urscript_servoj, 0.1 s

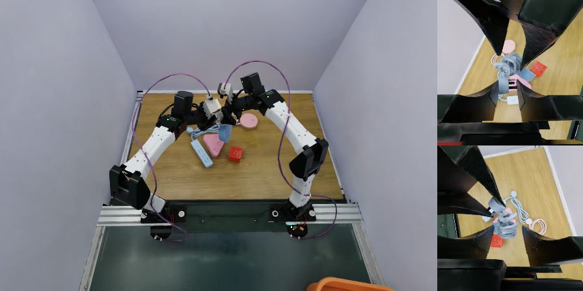R joints 31 110 116 -50 -35 -30, 379 21 264, 20 79 -57, 97 -24 1, 67. L joints -26 85 77 -24 30 33, 363 69 258, 46 -77 -44, -89 -40 -23, 38. Camera -162 59 955, 49 -2 -87, -1 -100 1
servoj([0.5420, 1.9167, 2.0253, -0.8656, -0.6162, -0.5314]) # right
rq_move(47) # right
servoj([-0.4473, 1.4749, 1.3505, -0.4208, 0.5323, 0.5783]) # left
rq_move(138) # left

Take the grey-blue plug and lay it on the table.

servoj([0.5422, 1.9310, 2.0370, -0.8884, -0.6100, -0.5342]) # right
rq_move(29) # right
servoj([-0.4443, 1.4697, 1.3513, -0.4051, 0.5445, 0.5786]) # left
rq_move(255) # left
